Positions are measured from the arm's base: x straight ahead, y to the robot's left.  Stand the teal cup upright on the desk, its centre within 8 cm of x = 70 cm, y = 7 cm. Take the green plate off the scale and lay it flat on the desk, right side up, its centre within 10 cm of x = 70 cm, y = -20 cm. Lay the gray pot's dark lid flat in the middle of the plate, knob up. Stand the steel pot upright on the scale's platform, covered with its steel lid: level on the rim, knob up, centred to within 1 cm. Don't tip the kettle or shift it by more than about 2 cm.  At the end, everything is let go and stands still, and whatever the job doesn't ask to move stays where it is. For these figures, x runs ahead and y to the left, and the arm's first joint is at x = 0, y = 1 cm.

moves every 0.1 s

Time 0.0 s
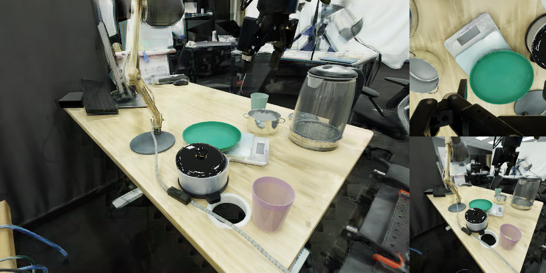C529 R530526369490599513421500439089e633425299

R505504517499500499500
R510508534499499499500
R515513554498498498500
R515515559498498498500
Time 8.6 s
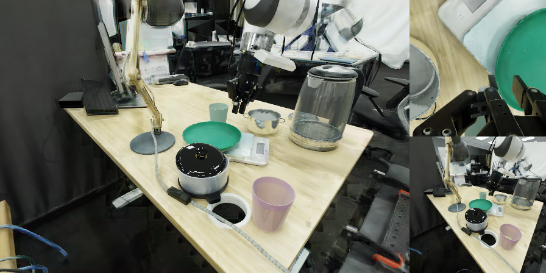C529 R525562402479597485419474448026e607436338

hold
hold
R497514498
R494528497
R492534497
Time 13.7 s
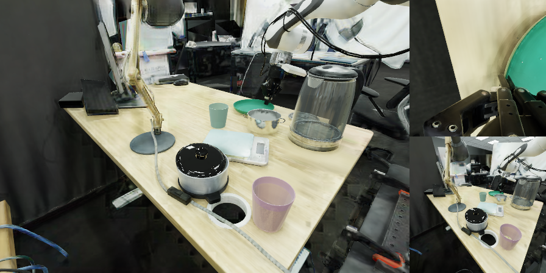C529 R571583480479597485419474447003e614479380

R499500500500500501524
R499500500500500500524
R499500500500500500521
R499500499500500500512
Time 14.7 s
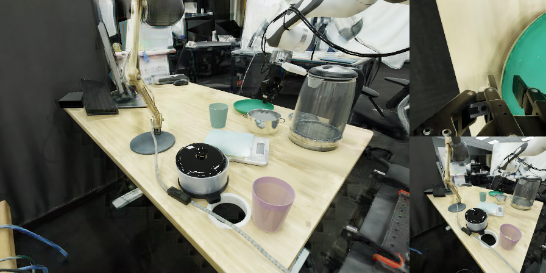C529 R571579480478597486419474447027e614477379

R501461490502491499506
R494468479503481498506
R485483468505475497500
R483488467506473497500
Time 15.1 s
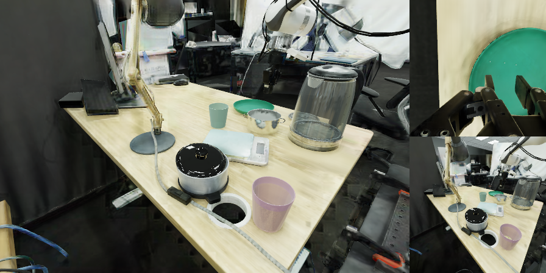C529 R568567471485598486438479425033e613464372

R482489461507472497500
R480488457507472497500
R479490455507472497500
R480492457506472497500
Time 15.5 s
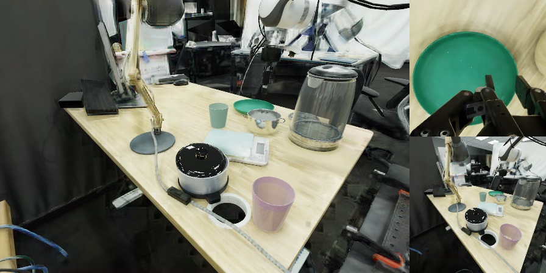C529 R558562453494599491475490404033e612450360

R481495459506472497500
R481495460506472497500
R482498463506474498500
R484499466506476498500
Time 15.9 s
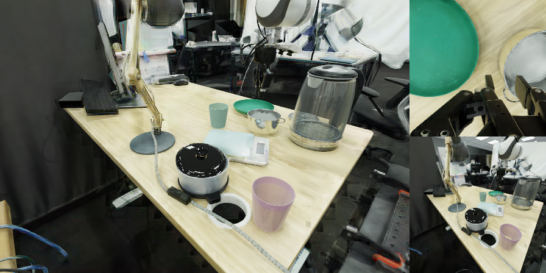C529 R550560437499600498516498401033e611442350

R493500483504487499500
R500500496
R503500505
R500501502
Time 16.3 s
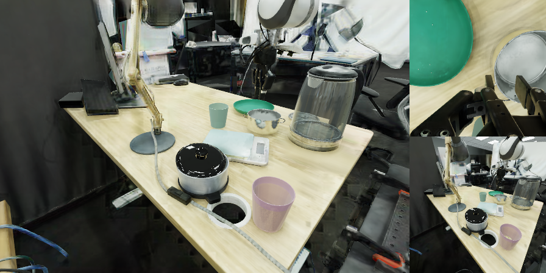C529 R550560434500600500522500403033e612440347

R497500500
hold
hold
hold
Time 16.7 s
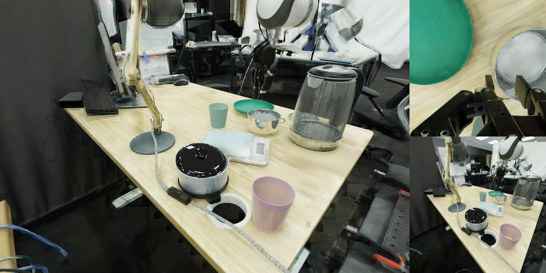C529 R549560434500600500523500403033e611440348

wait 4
R502516501
R503531501
R502537502
R501530502
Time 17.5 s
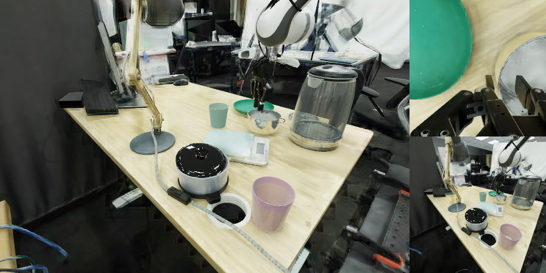C529 R550572434500600500523500403033e609444352

R500516501
R500513500
R500507500500500500468
R500503500500500500468
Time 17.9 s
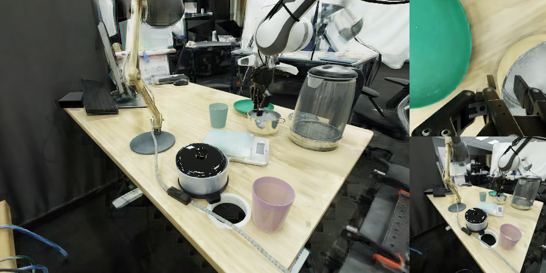C529 R550577434500600500523500403024e608446354

R500499500500500500471
R500499499500500500481
R500499499500500500491
R500499499500500500495
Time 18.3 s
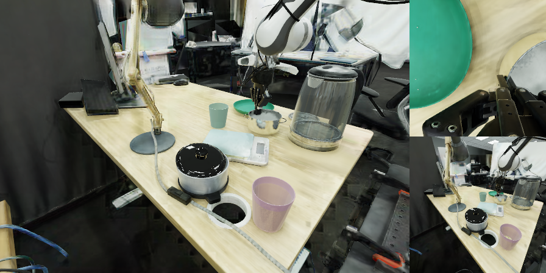C529 R550577434500600500523500403005e609446354

R500499499500500500495
R500499499500500500495
R497484501
R493469503
R490460504
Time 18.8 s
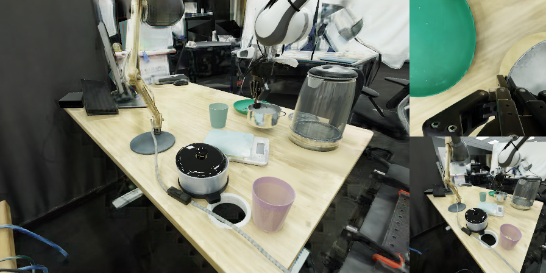C529 R548568435500600500523500403005e609444352

R489464504
R494484503
R498497502
R500503500
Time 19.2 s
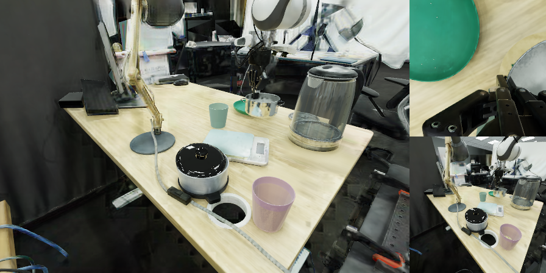C529 R546561436500600500523500403005e610442350

hold
hold
hold
R489496488
R478493476
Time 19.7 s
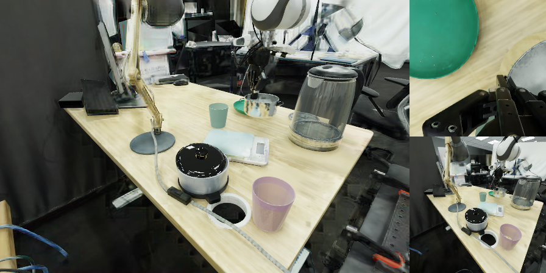C529 R543561434500600500523500403005e609442349

R466491461
R463492457
R463496456
R463499457
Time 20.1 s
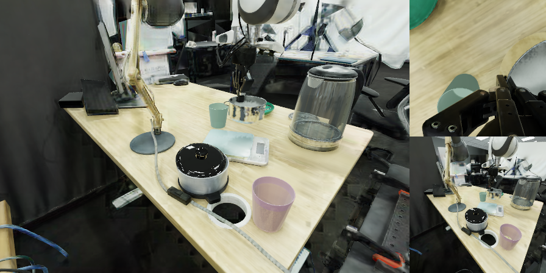C529 R527558415500600499523499403005e606439342

R464503458
R464507460
R474516472
R484523484
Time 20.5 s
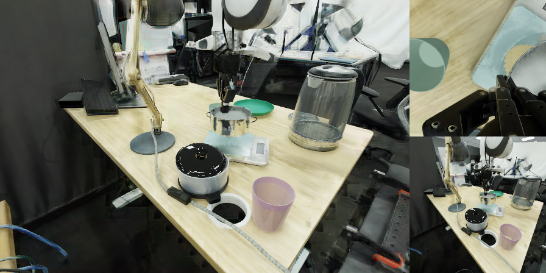C529 R514562399500600499523499403005e601440340

R495523497
R499518501
R500512501
R500511501
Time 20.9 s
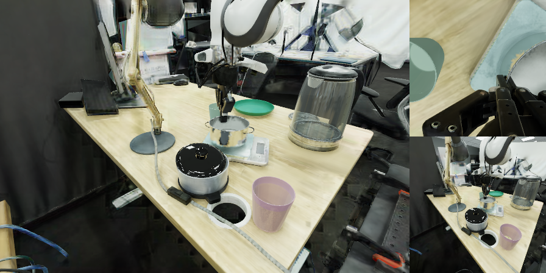C529 R513569399500600499523499403005e599442342

R500507500
R500502500
R500499501501500500527
R500500500501500500527
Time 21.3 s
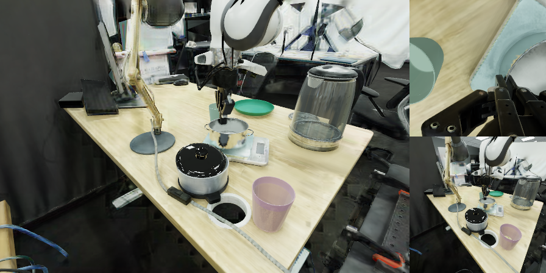C529 R513570399500600500523500403012e598443343

R501500500500500500525
R501501500500500500515
R500500501500500500506
hold
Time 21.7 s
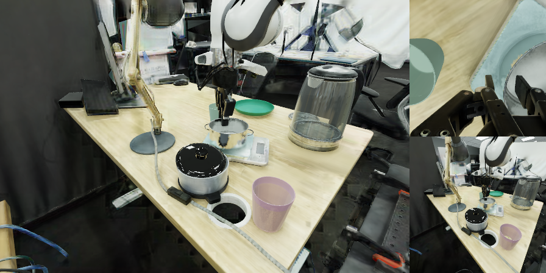C529 R513570399500600500522500403033e599442342

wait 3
R500483499
R500466499
R496457484501500500520
R493463470501500501520
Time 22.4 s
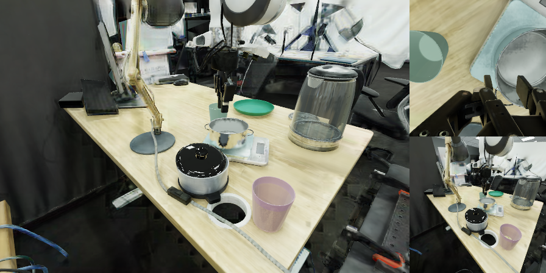C529 R512557396499600501523501403040e602438336

R486481451503501502517
R485489444504501503507
R483495440504500504500
R484497442504500503500
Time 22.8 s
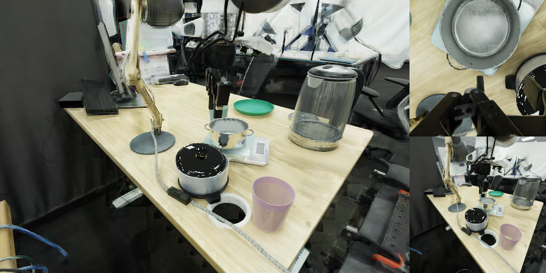C529 R505552372495600506523507403053e605432325

R485500445504501503500
R484502444504501503500
R486504451504500503500
R488505460504500502500
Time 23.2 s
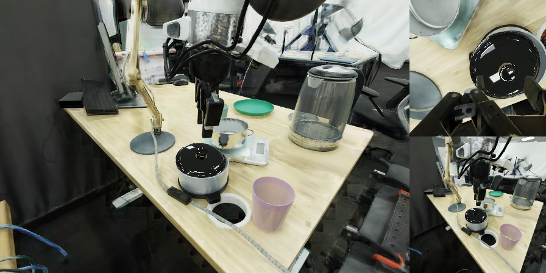C529 R498552349491599511522513403053e605431318

R494503482
R499502496
R501500505
hold
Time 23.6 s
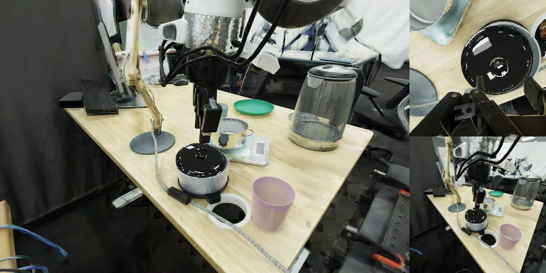C529 R497553346490599512522514403053e605431317

hold
hold
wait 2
R500514502500501499500
R500527505499501498500
